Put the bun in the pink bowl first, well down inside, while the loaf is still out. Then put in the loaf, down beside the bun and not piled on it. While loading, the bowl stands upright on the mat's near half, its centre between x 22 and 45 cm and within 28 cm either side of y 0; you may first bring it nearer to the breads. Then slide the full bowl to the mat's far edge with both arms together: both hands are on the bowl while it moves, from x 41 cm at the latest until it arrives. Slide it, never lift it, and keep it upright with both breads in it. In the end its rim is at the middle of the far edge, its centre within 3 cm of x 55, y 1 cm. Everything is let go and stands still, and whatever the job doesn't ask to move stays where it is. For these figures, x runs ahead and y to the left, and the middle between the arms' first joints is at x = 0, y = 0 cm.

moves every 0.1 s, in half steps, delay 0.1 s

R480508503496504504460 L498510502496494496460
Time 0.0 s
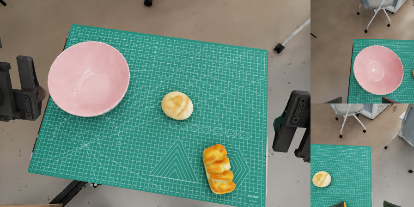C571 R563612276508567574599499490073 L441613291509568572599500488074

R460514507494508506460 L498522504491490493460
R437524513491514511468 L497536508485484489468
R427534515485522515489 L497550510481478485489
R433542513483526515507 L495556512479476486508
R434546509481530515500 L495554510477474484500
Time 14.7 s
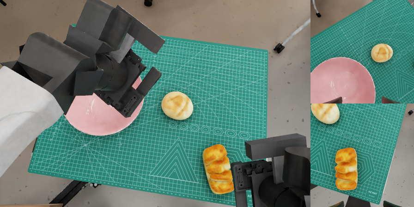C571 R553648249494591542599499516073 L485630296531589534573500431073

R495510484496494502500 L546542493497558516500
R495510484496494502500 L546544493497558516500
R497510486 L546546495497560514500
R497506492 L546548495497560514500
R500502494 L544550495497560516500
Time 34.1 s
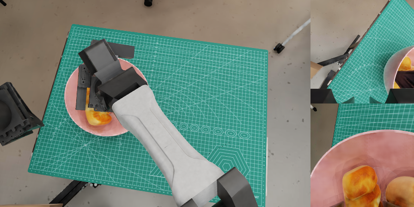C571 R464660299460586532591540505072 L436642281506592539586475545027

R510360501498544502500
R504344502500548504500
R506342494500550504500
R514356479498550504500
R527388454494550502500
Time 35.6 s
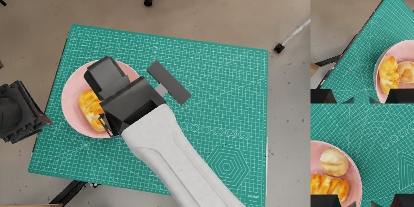C571 R486647280505597526569515429027 L441643282507592539586474544027

R473454512515512517500 L522502522
R471452514515510519500 L518498523
R471454512515508517500 L518498525
R473458510515506517500 L520498525
R473458510515506517500 L522500524
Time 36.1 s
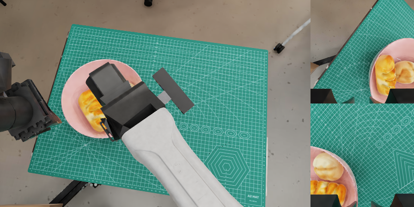C571 R487649279507597525563515423027 L445644284507592539586475545027

R473460510515506515500 L520498521
R473458512513504515500 L513498519
R471458512513502515500 L507496518
R473458512513500515500 L505498516
R473458512513498515500 L505498516
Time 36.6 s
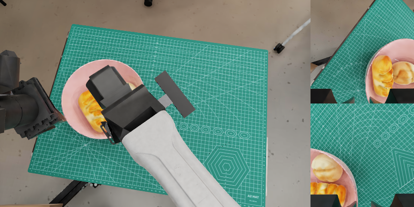C571 R487649279508596525560516422027 L447644284507592539586475545027

R473458512513498515500 L505498514
R473458512513498515500 L505498512
R475460510513498513500 L504498506
R479466508509498511500
R484478503505498508500
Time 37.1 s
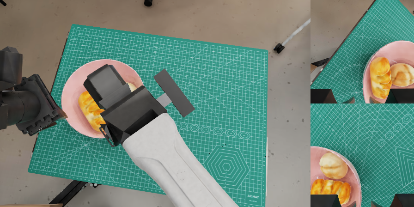C571 R485646280504595530560521423027 L447644286506592540585475545027

R492492503
R496496502
R496498502
R498498504
R498498504
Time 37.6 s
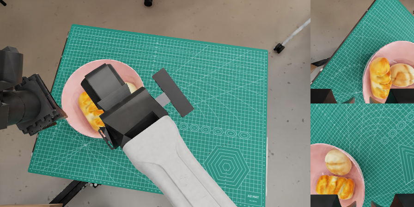C571 R483644280502595531560524423027 L447644286506592540585475545027

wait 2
R504506498
R504506498
R502506498
R502506498
R504522500 L504516502
R506536502 L508530505
R507556508 L509546511
